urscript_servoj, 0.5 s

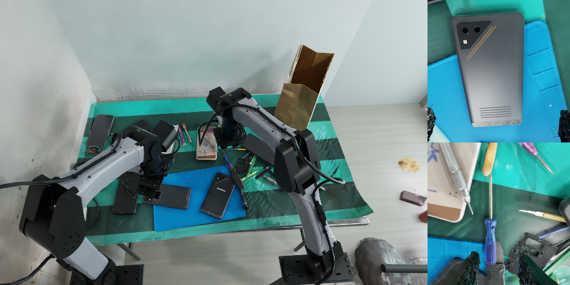R joints 31 133 122 -76 2 17, 397 -77 78, 5 0 -100, 23 -97 1, 32. L joints -32 96 73 -65 -1 -105, 262 155 94, 3 0 -100, 95 -30 3, 94. Camera -109 5 864, 56 -3 -83, -6 -100 0
servoj([0.5349, 2.3181, 2.1254, -1.3344, 0.0267, 0.2922]) # right
rq_move(167) # right
servoj([-0.5507, 1.6733, 1.2805, -1.1424, -0.0169, -1.8290]) # left
rq_move(0) # left

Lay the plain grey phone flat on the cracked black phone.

servoj([0.5492, 2.3320, 2.0879, -1.3338, 0.0071, 0.3057]) # right
rq_move(170) # right
servoj([-0.5738, 1.7292, 1.2314, -1.0859, 0.0045, -1.9397]) # left
